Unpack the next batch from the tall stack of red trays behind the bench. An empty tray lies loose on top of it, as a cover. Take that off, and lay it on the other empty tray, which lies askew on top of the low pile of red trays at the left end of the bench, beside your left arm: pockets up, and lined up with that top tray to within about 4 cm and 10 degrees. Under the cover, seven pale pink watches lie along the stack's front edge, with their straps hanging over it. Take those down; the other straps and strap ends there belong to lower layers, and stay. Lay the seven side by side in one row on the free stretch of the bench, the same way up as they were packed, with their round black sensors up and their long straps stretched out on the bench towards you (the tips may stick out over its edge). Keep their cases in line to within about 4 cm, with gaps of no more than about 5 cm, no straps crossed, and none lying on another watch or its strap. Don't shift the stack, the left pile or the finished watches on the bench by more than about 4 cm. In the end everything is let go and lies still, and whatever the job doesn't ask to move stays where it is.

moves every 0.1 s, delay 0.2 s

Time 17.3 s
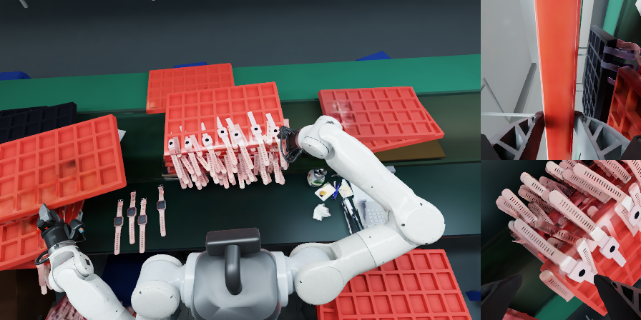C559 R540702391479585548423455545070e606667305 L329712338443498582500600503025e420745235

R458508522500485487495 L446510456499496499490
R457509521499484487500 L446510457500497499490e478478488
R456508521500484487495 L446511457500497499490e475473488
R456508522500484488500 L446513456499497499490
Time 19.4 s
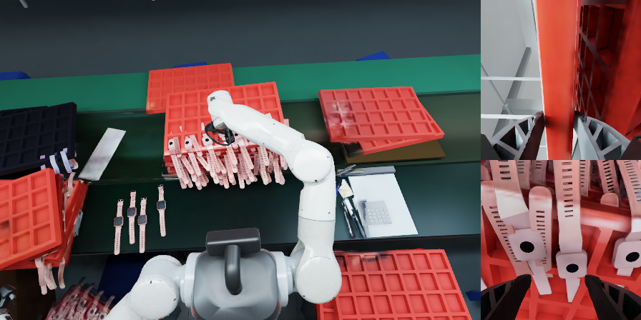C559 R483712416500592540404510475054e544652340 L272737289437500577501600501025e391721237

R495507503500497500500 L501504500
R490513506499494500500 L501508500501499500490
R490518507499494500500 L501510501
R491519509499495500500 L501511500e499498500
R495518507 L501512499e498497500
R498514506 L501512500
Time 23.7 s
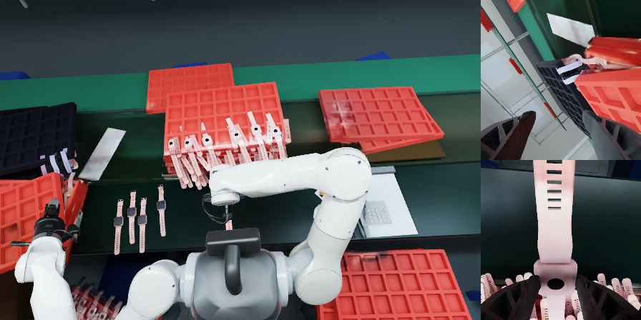C559 R483729346497597522400499491033e556634323 L338711342461542582461573444046e398706220

R503550498 L548497543486513505505e466492546
R503549499498501499490 L551499542486513505505
R503547501498502499490 L551500540486513505500
R503545503e486528523 L550502539485513505500
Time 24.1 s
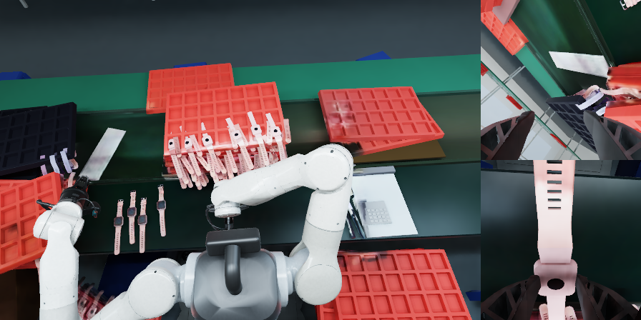C559 R484749345497598522400499493033e549640331 L359710361473557578445557439049e383703238

R502541506e489529521 L550503537486513506500e483477562
R501539507 L551504536486513505500e490475562
R501536512 L552504534487514505500
R501534515 L551505533487514506500
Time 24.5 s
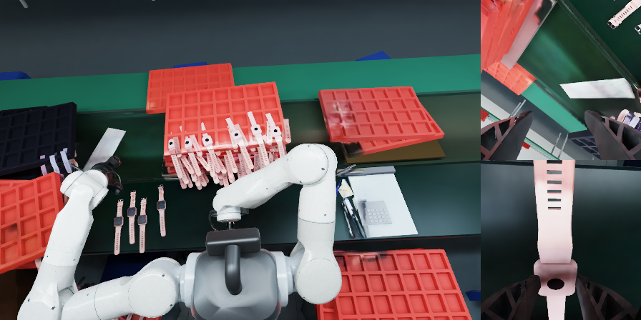C559 R485765346498598521400499494033e544649338 L378711377482570569432542440051e373694259

R501529515502501500490 L552509531486514505500
R501525513503501500490 L553508530486514505500
R501519509504500499490 L551509528487513505500e528455553
R500514508505500500490 L551509528488513505500e535454550
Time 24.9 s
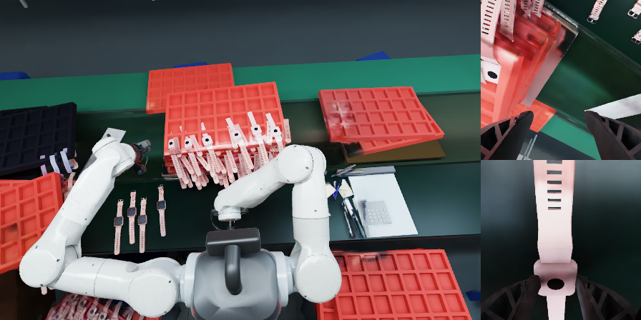C559 R484779353498597523400499495033e538658343 L404714393492584554416523452051e375678288

R499508503503500500514 L535503523491509505500
R501505500500500500514 L527503517493507503500
R500502500500500500509 L512503509497503502500
L502500503
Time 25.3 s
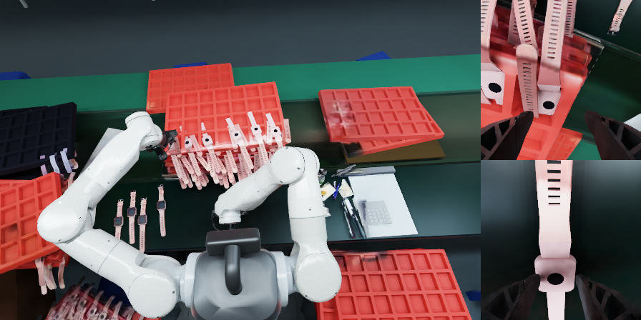C559 R484784355498596528400499495041e535662344 L424717404496591541407512465051e386665307

L498499501
hold
hold
hold
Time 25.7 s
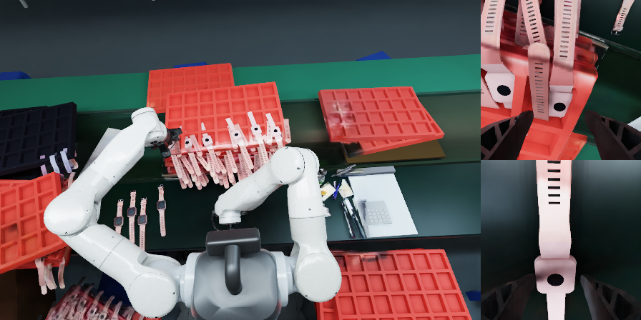C559 R484784355498596528400499495046e535661344 L426718405495592539407510466051e389663310

R500488500
R500476500
R500456501500499500500
R502443502499498500500
R503435506500497501500
R505434506500496501500
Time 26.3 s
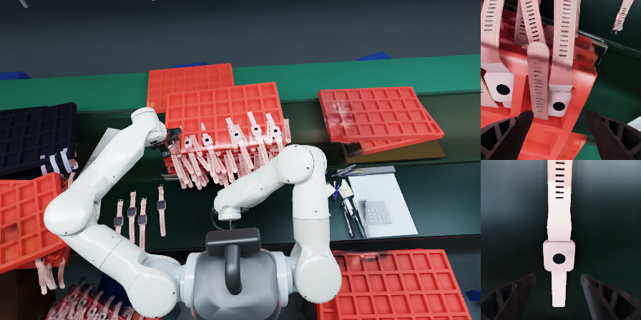C559 R485772355499596526400501494046e540654341 L425718405495592539407510466051e389663310

R505433506499495501500e539476475
R505433506499495501500e537483476
R504434509500495501500
R504434512500495501500
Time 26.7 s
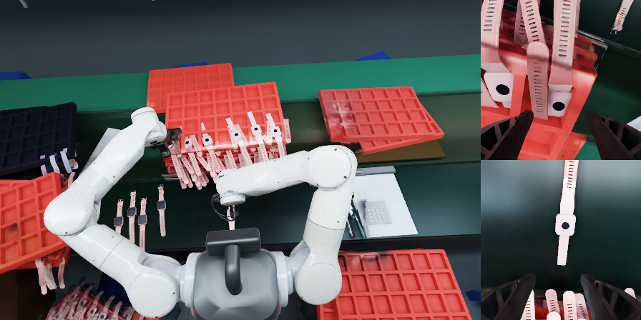C559 R488749357498597524401501488046e553642332 L425718405495592539407510466051e389663310

R505437522501495501505
R506440531503494500505
R507453544504493500500
R506463554505492500500e502509510
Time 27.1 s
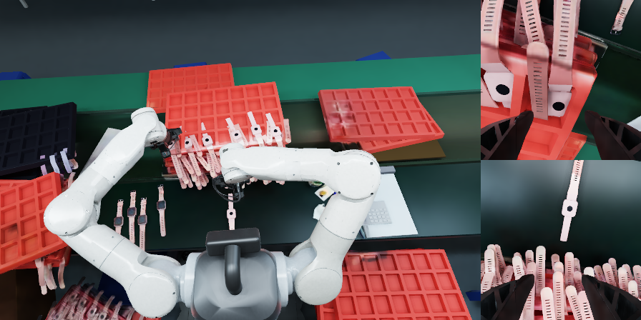C559 R490723362497597522402501479048e564636323 L425718405495592539407510466051e389663310

R507480561505493499500e498517519
R504492564506493500500
R504504561505494499500
R503509559505494499500
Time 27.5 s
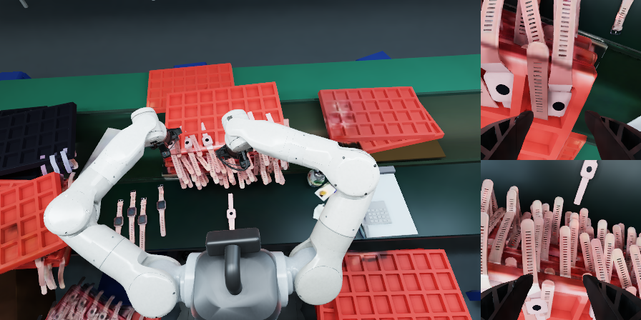C559 R493707383495595529406505468050e565639326 L425718405495592539407510466051e389663310

R502510545504495500500
R501509532502497500500
R499504515
R498502503
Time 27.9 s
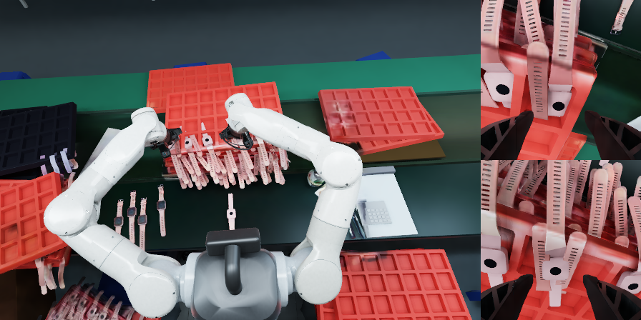C559 R494709409494593537409510459050e560648335 L425718405495592539407510466051e389663310

hold
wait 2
R498507503500501501500 L499507505499501499500
R498515507501502501500 L499514509
R498520508500503500500 L500520510
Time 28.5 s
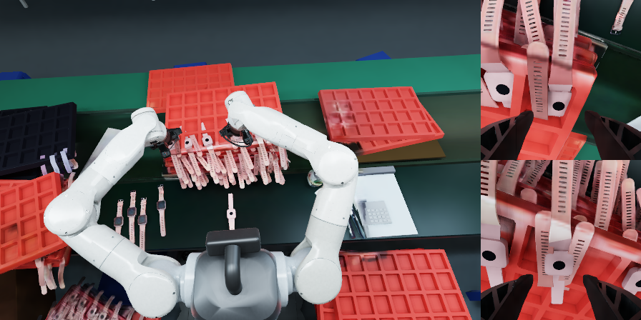C559 R493710411493592538409510459050e559651337 L425718406496592539406510466051e389664311

R498520507 L501521510
R499517507 L500518508
R500515506 L501515506
R500508503500501500474e498498500 L500509503500500500474
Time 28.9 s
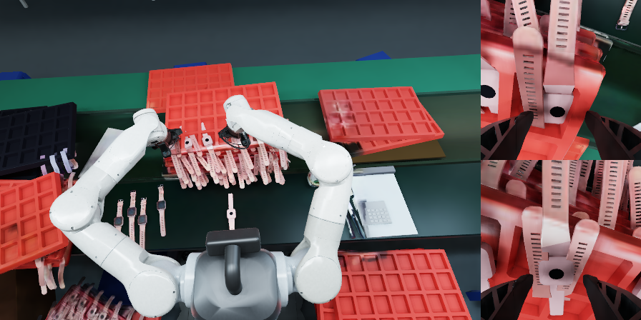C559 R492717415494592538408510461050e557654339 L425725410496592539406511467051e390666313

R501503500500501500474e499495498 L500505500499500500474
R502499500501500500486 L501502500499500500486
R500500500500500500492 L501502500500500500492
R501500500500500500492 L501502499500500500492
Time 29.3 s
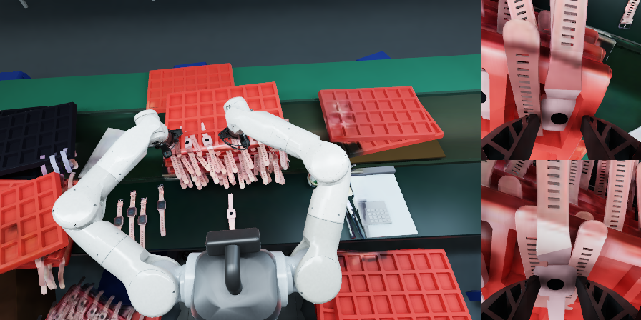C559 R492720416494592538408510462033e556655340 L424727411496592539406511467034e390667314

R501500500500500500492 L501502499500500500492
R501490498 L501492497
R501480496 L501482495
R500474497 L500474496
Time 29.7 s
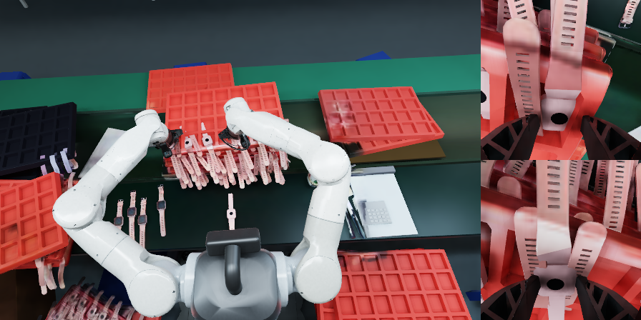C559 R492720415494592538408510462033e556654340 L425727411496592539406510466034e390666314

R500473497 L500473497
R500483498 L500484499
R499494500 L500494501
hold
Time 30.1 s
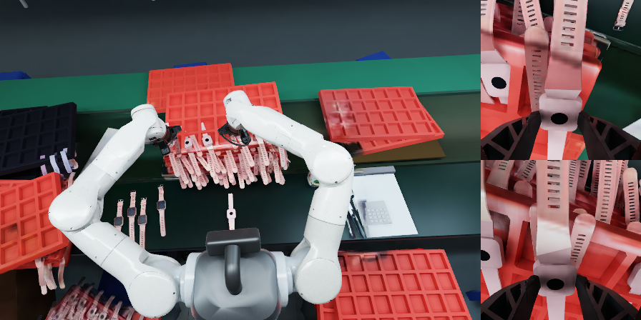C559 R492712414494592538408510462033e556650338 L425719409496592538406510467034e390664313

hold
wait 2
R500500486499501500490 L501499487499502500490
R501500472498503501490 L502499474498503501490
R503498455497505501490 L504499457496504501490
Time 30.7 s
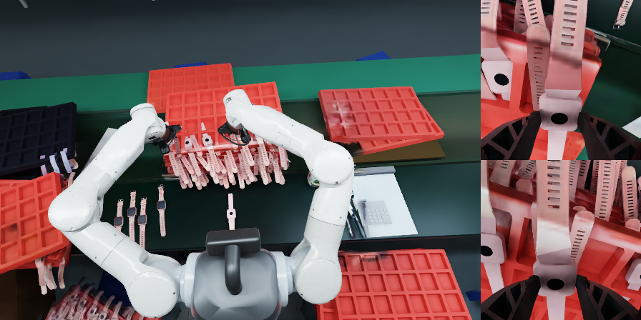C559 R492711413494592538408510462033e557649336 L425718408496592539406510467034e390663312

R505498443496506501490 L507499446495505501490
R504497437496506501490 L507499441496506502490e483495466
R505497436496506501490 L507500439496507502490e484495465
R504499437496506500490 L506500438496507502490
